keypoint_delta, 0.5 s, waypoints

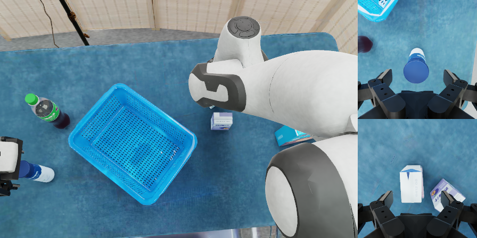R 132 840 361, -2 100 -1, 61 0 -79, 80. L -440 775 96, 0 100 0, 4 0 -100, 85. Camera 974, 0 96 30, 100 0 0

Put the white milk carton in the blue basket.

R498507508501500499506499503 L497500498502501502502500502
